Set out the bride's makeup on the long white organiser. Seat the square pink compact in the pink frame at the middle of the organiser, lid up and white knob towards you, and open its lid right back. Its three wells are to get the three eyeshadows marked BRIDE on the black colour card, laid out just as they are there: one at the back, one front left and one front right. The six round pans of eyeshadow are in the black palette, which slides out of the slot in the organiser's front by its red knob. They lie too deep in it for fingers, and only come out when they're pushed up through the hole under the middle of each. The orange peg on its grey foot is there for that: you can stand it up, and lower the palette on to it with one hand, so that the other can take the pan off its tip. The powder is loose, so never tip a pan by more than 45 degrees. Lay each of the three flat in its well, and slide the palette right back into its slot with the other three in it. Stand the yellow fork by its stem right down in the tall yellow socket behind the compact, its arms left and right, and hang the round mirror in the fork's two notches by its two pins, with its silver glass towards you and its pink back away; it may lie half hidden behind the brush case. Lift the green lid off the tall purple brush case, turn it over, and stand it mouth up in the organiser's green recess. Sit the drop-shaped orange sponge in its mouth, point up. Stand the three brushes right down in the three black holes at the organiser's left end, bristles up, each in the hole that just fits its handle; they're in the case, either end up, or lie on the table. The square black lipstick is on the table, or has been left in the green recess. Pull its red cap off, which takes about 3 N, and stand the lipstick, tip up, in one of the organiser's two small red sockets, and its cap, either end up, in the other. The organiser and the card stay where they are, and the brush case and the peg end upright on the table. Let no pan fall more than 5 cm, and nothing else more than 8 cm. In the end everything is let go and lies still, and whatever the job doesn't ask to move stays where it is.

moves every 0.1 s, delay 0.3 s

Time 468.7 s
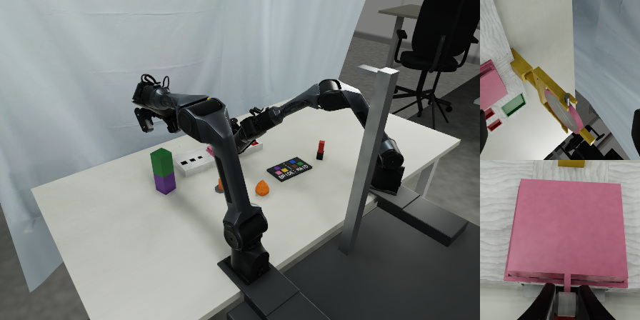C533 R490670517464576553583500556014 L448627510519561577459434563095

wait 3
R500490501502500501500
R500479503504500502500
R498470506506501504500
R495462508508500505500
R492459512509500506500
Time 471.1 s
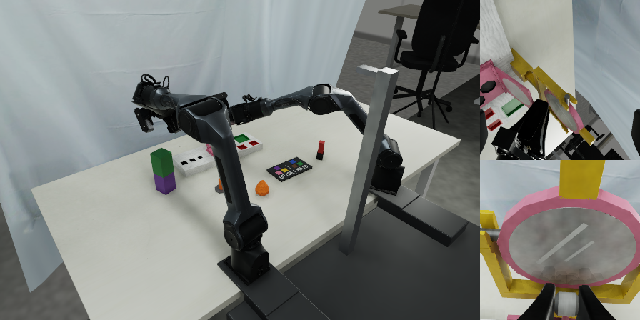C533 R474648540451549572582500557014 L448627510519561577459434563095

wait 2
R500501500500500500520 L509507495497505507460
R500501500500500500520 L519514489494510514460
R499500499500500500513 L536524479489522526467
R500497500 L548529474487532535486
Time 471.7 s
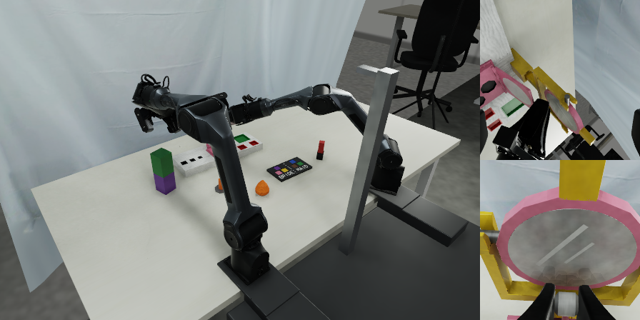C533 R474648540451549572583500556017 L448627510519562576460434564089

R507489493 L551531468487541541495
R513482487501500500500 L550533464488545542500
R517475478 L544532460489549542500
R517469473500499502500 L539530459490551541500
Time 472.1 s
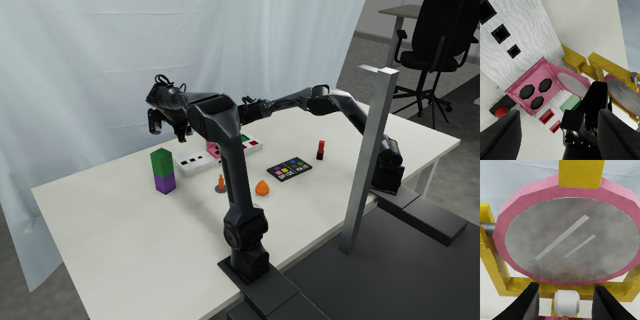C533 R474650540451550572583500556033 L460636502520576562494438578049

R515462484 L532528459491552539500
R514459499499499502500 L527527459492553538500
R515460516 L521526466493550533500
R517463527501500500500 L516525473494546529500
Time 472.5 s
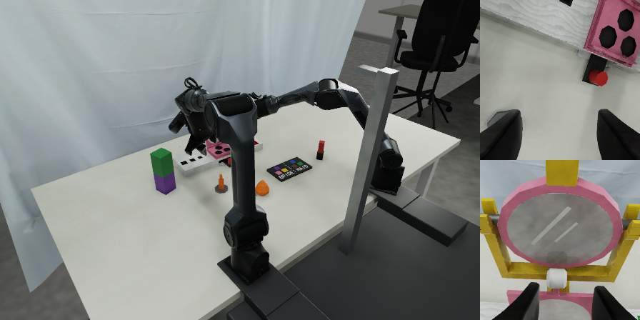C533 R479644535451550571583501556033 L477647487514591540560461570049

R515471527 L511522485497534520500
R511475521502499500500 L507519494498524513500
R504481509 L503510501500514507500
R501486501 L501503504502507504500
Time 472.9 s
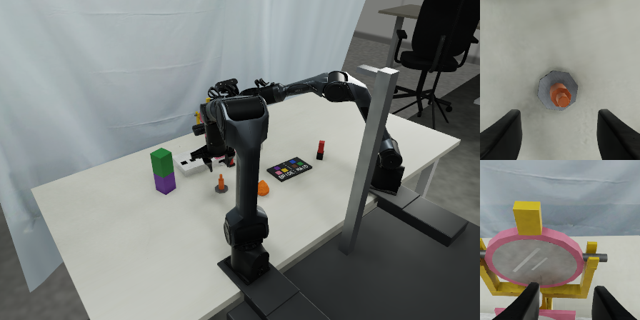C533 R484635540452551572583501555033 L485657474501597526596492528049

R499487497 L500501504502504502500
R499488497 L500501504501502502500
R499488497 L500501503
R499488497 L500501503
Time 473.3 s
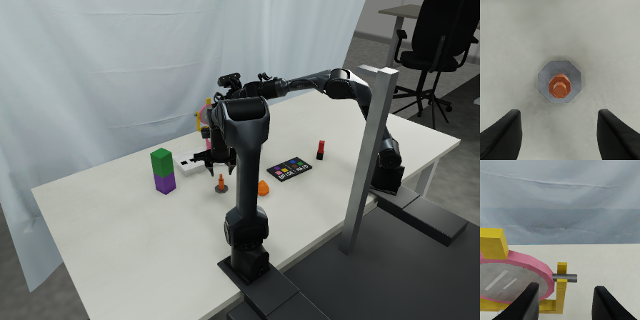C533 R486632545453551572584500555033 L486660473498597524599499514049

R499490497 L500501503
R499494498 L500501502
R499497499
hold
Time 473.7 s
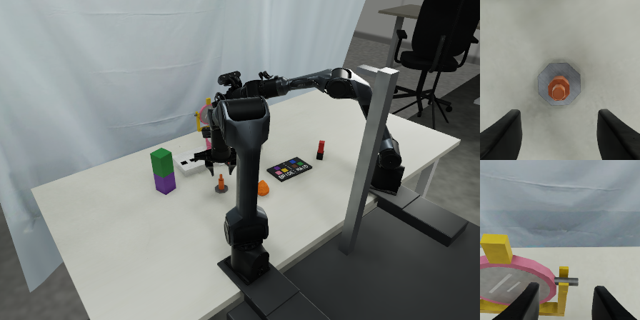C533 R486630544452550572583500556033 L486660473497597525599500512049

hold
hold
hold
hold
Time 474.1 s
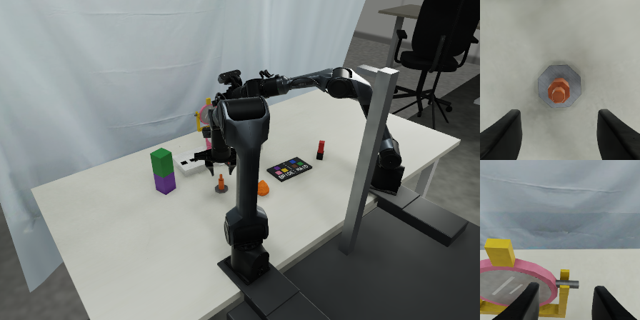C533 R486629544451550572583501556033 L486661474497597525599500511049

L499510505501499500500
L498519510502498500500
L498527511501497500500
L499530509501496499500
L499524507500497499500
L499519505
L500513504
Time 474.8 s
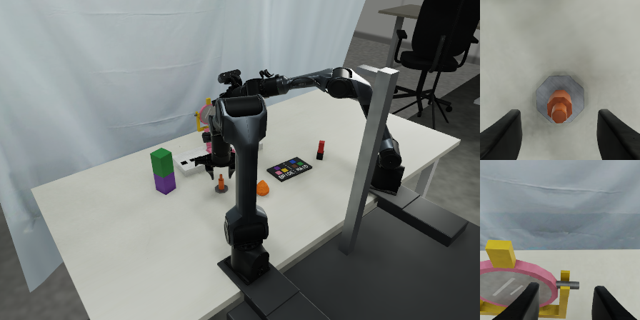C533 R486629544451550572583501556033 L486667476496597526599500513049

L501510503
L501506501
L501502500
hold
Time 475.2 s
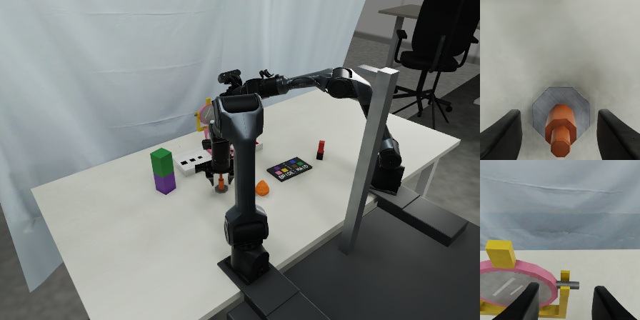C533 R486629544451550572583501556033 L485674478496597525599500515049

hold
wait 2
L501500500500499499460
L500500500500499499460
L500500500500500500474
